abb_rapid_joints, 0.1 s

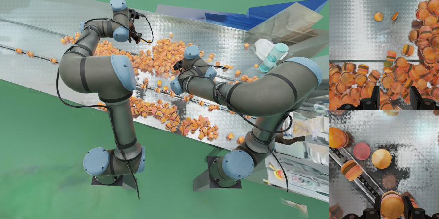R joints -54 -105 -115 -52 91 3, 485 -109 48, 0 0 -100, 54 -84 0, 32. L joints -84 -117 -80 -57 84 22, 751 221 183, 29 -9 -95, -30 -95 0, 43. Camera -163 15 999, 47 0 -88, 2 -100 1
T_ROB_R: MoveAbsJ [-53.6,-104.8,-114.5,-52.3,90.9,3.4], vmax, fine, tool0;
T_ROB_R: g_MoveTo 32.0;
T_ROB_L: MoveAbsJ [-84.2,-117.5,-80.2,-56.6,84.5,22.2], vmax, fine, tool0;
T_ROB_L: g_MoveTo 43.4;

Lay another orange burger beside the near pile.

T_ROB_R: MoveAbsJ [-55.1,-96.5,-118.4,-56.7,91.0,6.9], vmax, fine, tool0;
T_ROB_R: g_MoveTo 0.3;
T_ROB_L: g_MoveTo 43.7;
